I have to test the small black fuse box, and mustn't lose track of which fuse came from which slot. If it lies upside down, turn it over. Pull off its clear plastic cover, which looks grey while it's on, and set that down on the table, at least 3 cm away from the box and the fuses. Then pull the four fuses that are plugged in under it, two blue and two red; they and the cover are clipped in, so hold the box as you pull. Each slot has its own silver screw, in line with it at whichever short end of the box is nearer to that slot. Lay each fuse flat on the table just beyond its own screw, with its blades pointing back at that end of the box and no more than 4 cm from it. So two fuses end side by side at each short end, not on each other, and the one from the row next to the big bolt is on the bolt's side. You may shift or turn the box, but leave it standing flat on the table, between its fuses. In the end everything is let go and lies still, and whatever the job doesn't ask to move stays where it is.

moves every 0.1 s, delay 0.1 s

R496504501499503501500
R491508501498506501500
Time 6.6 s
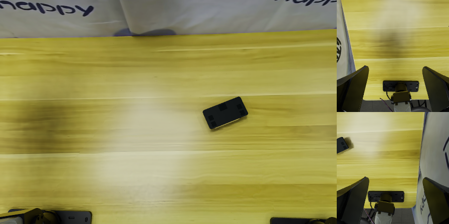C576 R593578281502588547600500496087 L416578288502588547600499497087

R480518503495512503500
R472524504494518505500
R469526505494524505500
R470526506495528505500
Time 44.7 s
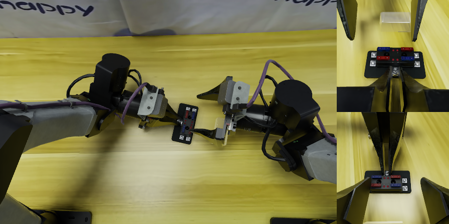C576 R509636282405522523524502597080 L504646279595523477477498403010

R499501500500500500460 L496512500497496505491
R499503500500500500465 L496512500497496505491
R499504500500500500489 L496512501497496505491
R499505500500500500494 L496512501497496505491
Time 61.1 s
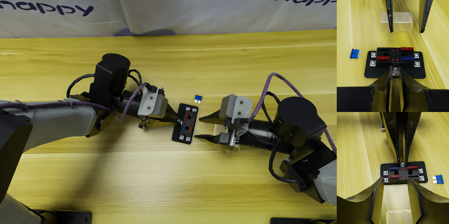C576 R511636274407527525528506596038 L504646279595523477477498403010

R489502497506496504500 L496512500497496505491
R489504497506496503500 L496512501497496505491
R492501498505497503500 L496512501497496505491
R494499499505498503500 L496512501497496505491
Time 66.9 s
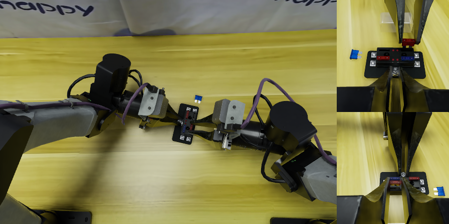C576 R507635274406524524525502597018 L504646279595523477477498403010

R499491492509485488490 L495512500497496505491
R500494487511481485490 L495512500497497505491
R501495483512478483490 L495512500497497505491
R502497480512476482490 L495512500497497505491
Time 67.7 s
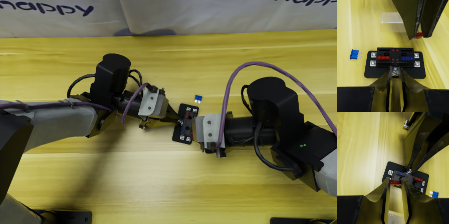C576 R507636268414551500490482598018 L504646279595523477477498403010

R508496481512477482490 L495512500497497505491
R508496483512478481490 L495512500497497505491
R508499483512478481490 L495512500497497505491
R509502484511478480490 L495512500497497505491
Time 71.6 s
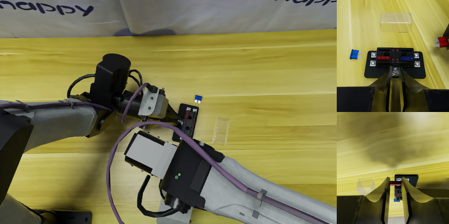C576 R507644255501600496403502525018 L504646279595523477477499403010

R494515500501501502490 L495512500497497505491
R494515500 L495512500497497505491
R495514501 L495512500497497505491
R496515501501502502490 L495512500497496505491
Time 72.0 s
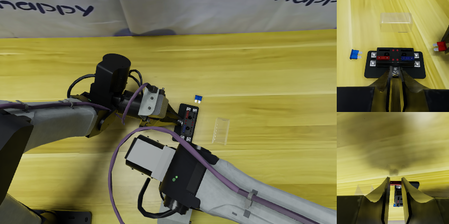C576 R507648254501600496403502524018 L504646279595523477477499403010

R496513502501502502490 L495512500497496505491
R496510502501502503490 L495512500497497505491
R496507502501502503490 L495512500497497505491
R496505502501502503490 L495512500497497505491
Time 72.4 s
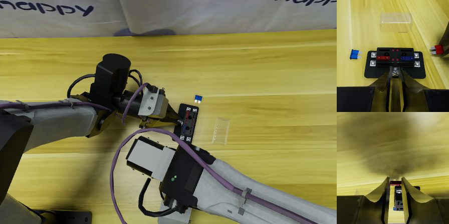C576 R507650254501600496403502524018 L504646279595523477477499403010

R496504502501502502490 L495512500497496505491
R496504502501502502490 L495512500497497505491
R497504501 L495512500497497505491
R499504501 L495512500497497505491
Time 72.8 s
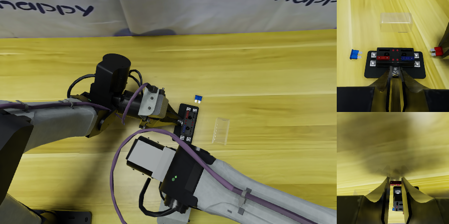C576 R506650254499600497403500525018 L504646279595523477477499403010

R500503500 L495512500497496505491
L496512500497496505491
L495512500497496505491
L495512500497497505491
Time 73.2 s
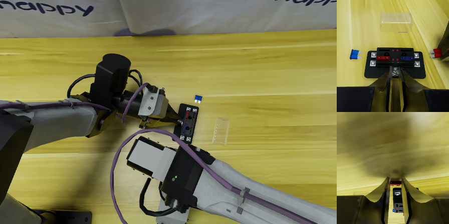C576 R506651255499600497403500526018 L504646279595523477477499403010

L495512500497497505491
L495512500497497505491
R501500500500499500514 L495512500497496505491
R501500500500499500513 L495512500497496505491
R500500500500499500512 L495512500497497505491
L495512500497497505491
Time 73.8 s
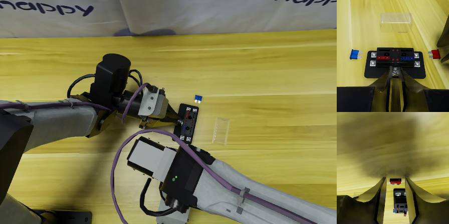C576 R506651254499600497403500526030 L504646279595523477477499403010

L495512500497496505491
L495512500497497505491
R499492500 L495512500497497505491
R499485500 L495512500497497505491
R500470501499502503500 L495512500497497505491
R501454502497504505500 L495512500497497505491
R503453503494510510500 L495512500497496505491
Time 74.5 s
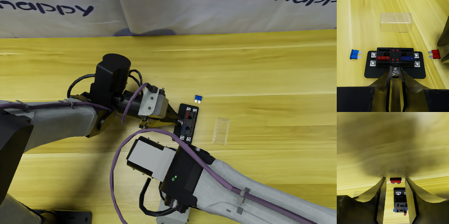C576 R506649255500600497403500526030 L504646279595523477477499403010

R506457504492515515500 L495512500497496505491
R510469502488519517500 L495512500497496505491
R510478499486520518500 L495512500497497505491
R508485497485519519500 L495512500497497505491
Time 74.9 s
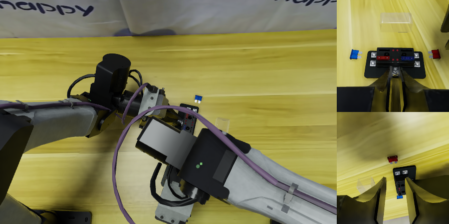C576 R509640258486599492409490541030 L504646279595523477477499403010

R502485499486520522500 L495512500497497505491
R497483501488520524500 L495512500497496505491
R494481503488520526500 L495512500497496505491
R491481504489520526500 L495512500497497505491
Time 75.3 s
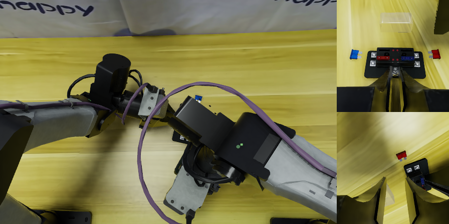C576 R513639258469594485421484559030 L504646279595523477477499403010

R490481506489520526500 L495512500497497505491
R488481506489520527500 L495512500497496505491
R487480508489520527500 L495512500497496505491
R486479509489519527500 L495512500497497505491
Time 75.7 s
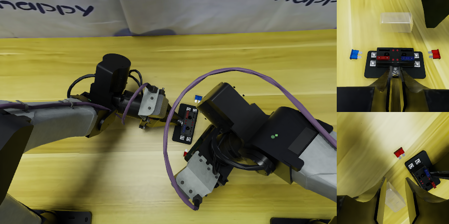C576 R515639260450585484439479577030 L504646279595523477477499403010

R484477511490519528500 L495512500497497505491
R484477511491519528500 L495512500497497505491
R484477512491519528500 L495512500497496505491
R483475514492519528500 L496512500497496505491
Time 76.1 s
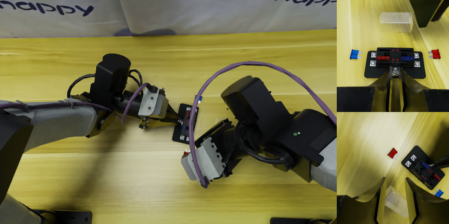C576 R514639262433573487461480590030 L504646279595523477477499403010

R482475516492519529500 L495512500497496505491
R482473518493519529500 L495512500497497505491
R482472519493519529500 L495512500497497505491
R482470521494518529500 L495512500497497505491
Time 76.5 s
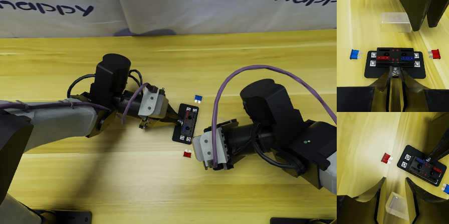C576 R513641264420559497485486598030 L504646279595523477477499403010

R483468522495518529500 L495512500497496505491
R483467522496518529500 L495512500497496505491
R484467523496518529500 L495512500497497505491
R482472522497516527500 L495512500497497505491
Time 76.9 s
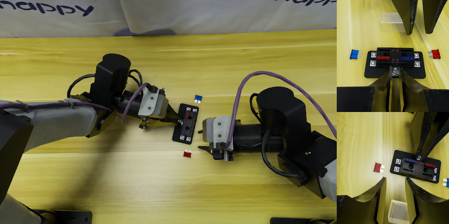C576 R511640267410543510509495599030 L504646279595523477477499403010

R482476522498514524500 L495512500497496505491
R482477521500512521500 L495512500497496505491
R486474520503509517500 L495512500497497505491
R486475517506506513500 L495512500497497505491
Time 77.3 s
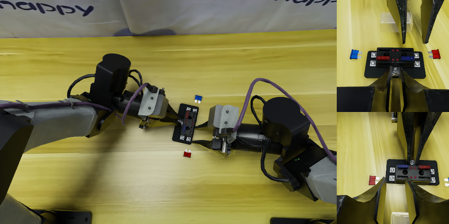C576 R508641271407532520522505597030 L504646279595523477477499403010

R487478512507503510500 L495512500497497505491
R487484509506501507500 L495512500497496505491
R488488508506501506500 L495512500497496505491
R488488509506501506500 L495512500497497505491
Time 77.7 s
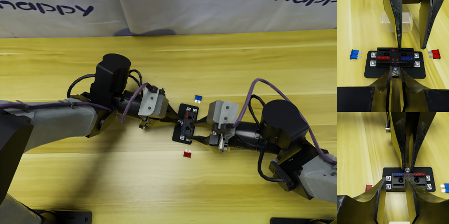C576 R506641272407528522524505597030 L504646279595523477477499403010

R490486509506501506500 L495512500497497505491
R492483509506501506500 L495512500497496505491
R493480509507500506500 L495512500497496505491
R493481508506500506500 L495512500497497505491
